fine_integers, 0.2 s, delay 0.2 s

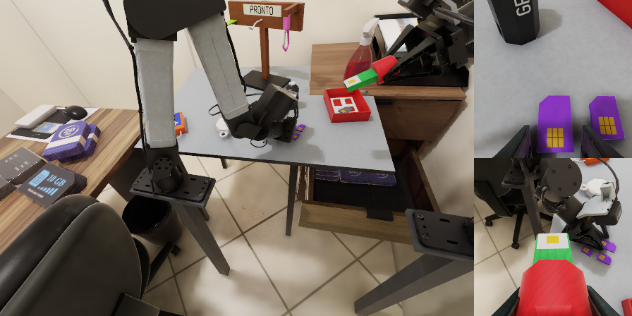R 207 -129 217, -20 81 -55, 98 22 -3, 40. L 281 60 5, 78 -25 -57, -30 -95 1, 35. Camera -241 4 438, 62 29 -73, 28 -95 -14
20748,-12919,21747,-14223,-17437,-7313,3990,28075,6044,503,26258,-3945,13745,3473

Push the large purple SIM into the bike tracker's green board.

20752,-12920,21740,-14221,-17450,-7308,3326,27920,6212,-43,26409,-4049,13641,3372
